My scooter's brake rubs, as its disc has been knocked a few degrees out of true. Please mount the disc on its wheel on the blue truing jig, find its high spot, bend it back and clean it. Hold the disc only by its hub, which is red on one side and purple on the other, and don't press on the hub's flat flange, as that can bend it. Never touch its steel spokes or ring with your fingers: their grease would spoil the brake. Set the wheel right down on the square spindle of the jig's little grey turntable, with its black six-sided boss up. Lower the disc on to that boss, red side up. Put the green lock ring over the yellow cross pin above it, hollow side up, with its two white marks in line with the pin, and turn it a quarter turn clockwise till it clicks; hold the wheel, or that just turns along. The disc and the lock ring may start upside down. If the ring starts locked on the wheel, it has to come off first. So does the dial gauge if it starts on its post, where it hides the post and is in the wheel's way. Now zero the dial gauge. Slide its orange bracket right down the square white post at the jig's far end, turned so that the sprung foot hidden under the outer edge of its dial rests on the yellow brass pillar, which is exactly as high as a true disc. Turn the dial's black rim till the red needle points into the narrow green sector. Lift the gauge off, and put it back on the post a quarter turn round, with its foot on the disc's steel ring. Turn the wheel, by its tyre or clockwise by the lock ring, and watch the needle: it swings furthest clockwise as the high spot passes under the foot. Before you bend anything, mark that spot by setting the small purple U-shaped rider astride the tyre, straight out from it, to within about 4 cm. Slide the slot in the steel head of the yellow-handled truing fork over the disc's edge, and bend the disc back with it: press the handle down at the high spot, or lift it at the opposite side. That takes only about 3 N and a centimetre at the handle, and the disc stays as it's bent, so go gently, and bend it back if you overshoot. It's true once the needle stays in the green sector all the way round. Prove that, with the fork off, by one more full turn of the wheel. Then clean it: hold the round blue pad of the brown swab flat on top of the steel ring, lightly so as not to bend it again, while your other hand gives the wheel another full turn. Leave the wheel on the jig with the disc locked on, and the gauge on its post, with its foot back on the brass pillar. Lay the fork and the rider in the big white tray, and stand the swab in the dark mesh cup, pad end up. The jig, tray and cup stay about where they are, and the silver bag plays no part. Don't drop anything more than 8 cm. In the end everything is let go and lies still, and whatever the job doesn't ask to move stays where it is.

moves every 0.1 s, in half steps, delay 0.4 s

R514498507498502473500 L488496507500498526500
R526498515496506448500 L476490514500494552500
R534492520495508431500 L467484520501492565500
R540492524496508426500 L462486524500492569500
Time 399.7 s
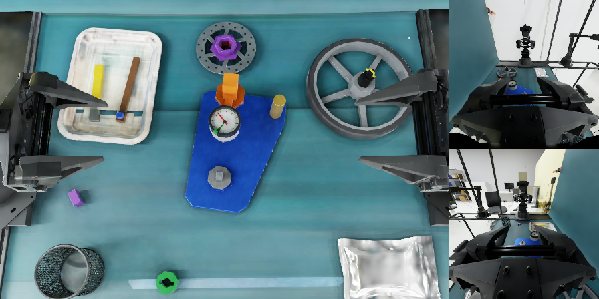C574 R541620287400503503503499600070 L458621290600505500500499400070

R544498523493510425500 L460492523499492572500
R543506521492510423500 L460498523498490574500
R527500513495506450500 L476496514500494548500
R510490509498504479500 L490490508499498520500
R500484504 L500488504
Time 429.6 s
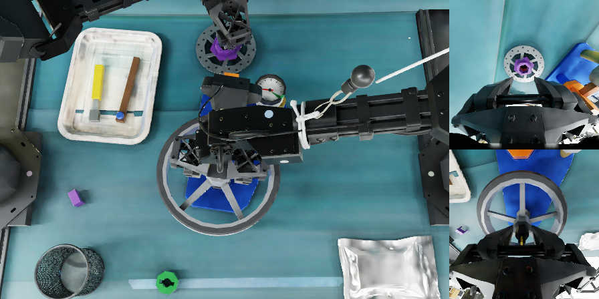C574 R493675289497600498599503484044 L500677361500600499535499406054

R503524501500502494490
R501522502
R499518503
R499518503
R498514501
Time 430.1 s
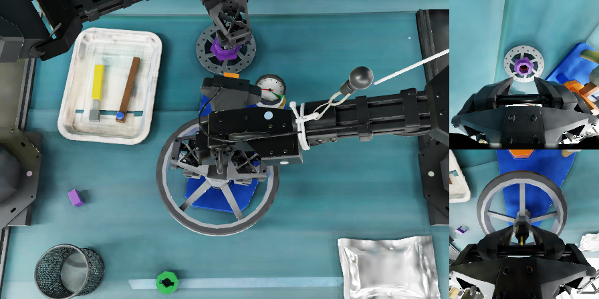C574 R493675289496600498599503484044 L500677361500600499535499406054

R497508497
R497502497
R497500497
hold
R497496497
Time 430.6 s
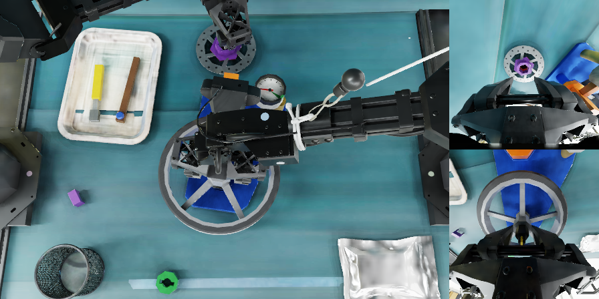C574 R494678289499600499599501484044 L500677361500600499535499406054

R497496497
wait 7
R499506498
R499516498499500498490
R499516498
R499518498
R499518498
R499518498501498497490
R499524498
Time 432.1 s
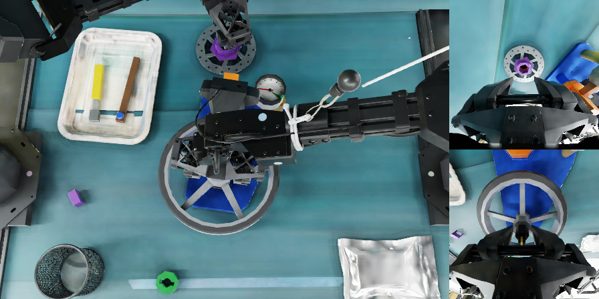C574 R494679289499600498599500483044 L500677361500600499535499406054

R499524498
R498520496
R501514497
R501512497
R501510497
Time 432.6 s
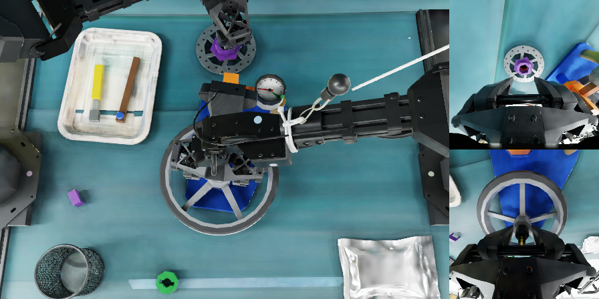C574 R493682289501600498599499483044 L500677361500600499535499406054

R501510497
R502510499
R499510498
R501510497
R501508497
R501508497
R501506497
R501506497
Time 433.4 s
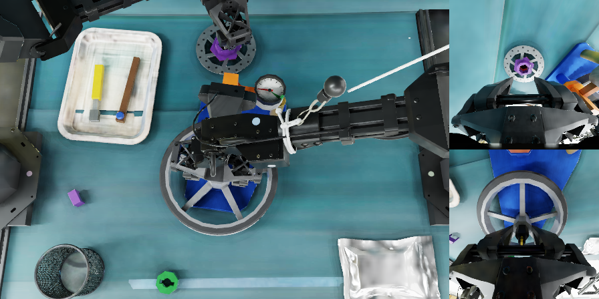C574 R493683289501600498599499483044 L500677361500600499535499406054

R501506497
R501506497
R502506499
R502506499
R502506499
R501506497
R502506499
R501506497
R501506497
R501506497
R501506497499500498517 L505512502502498499500
R501506497499500498517 L509526505
R497476499500500500514 L506536504
R495444509501500502500 L502536499501498502500
R493438516 L499530498
R497428519 L499528498
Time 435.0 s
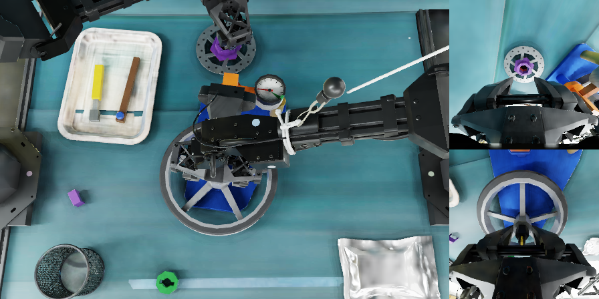C574 R493684288500600498599499483051 L500678362500600499536499407054

R501428519 L501526497
R503430518 L501524497
R503446518 L501518497
R504450520 L501510497
R506454519502504499500 L499506498
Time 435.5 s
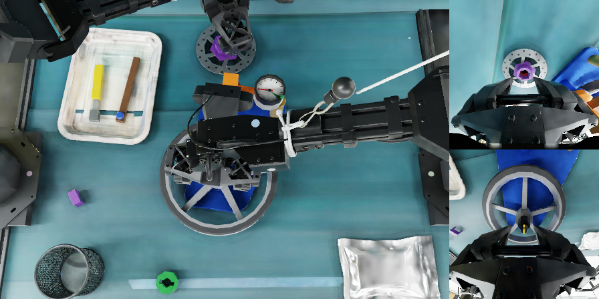C574 R492677286500600498599499485059 L500684362500600500537500407054

R506456519 L499506498
R506458519 L501504497
R506460519 L499504498
R506462519
R506462519
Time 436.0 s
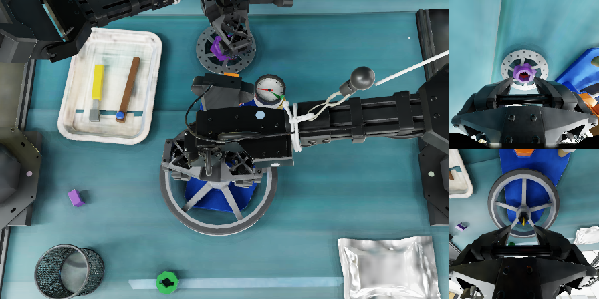C574 R492670286501600498599499485059 L500686362500600500537500407054

R503466518
R504472520
R503474518
R503478518
R503478518
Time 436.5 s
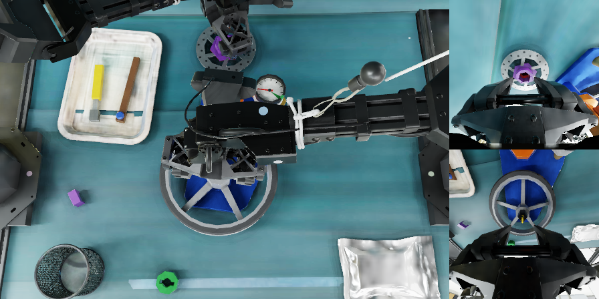C574 R493666286502600498599498485059 L500687362500600500537500407054

R503478518
R502482516
R502490514
R502496510
R502498504
hold
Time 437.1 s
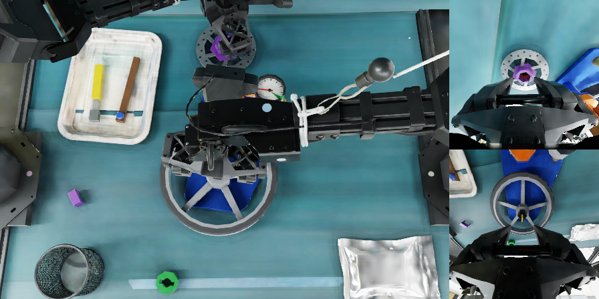C574 R493664287501600498599499485059 L500687362500600500537500407054

hold
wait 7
L502500499500500500460
L500500500498500501460
L501502502500500500460
L501500502500500500460
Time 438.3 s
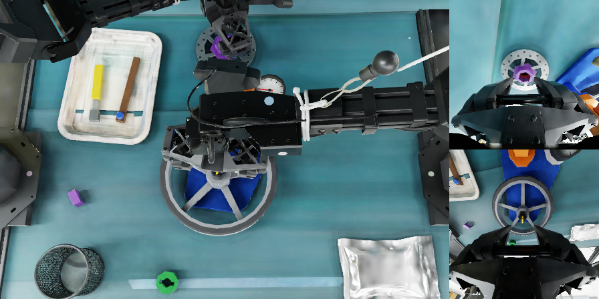C574 R493662289501600498599499484059 L500687362500600500537500407054

L501500502500500500460
R520490501498504522500 L506466504501500497490
R541480500499506546500 L511432506
R548466500498508564500 L506410500503498492490
R547464498498506568500 L498404490506498489490
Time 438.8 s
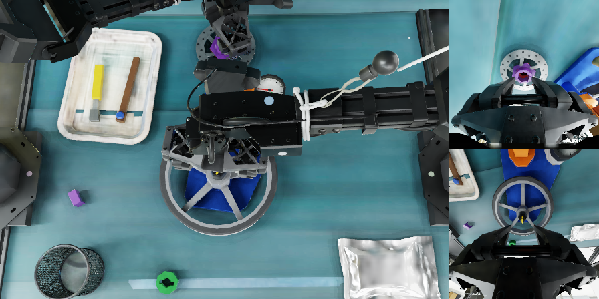C574 R493662289501600498599499484059 L500687362499600500537500407042

R545466499496506569500 L501378476518494469490
R543468500494506570500 L506354463526492453490
R545468499496508569500 L512342456529492440490
R544470501496510569500 L513344452529494438490
R543472500495506567500 L509356442525494435490
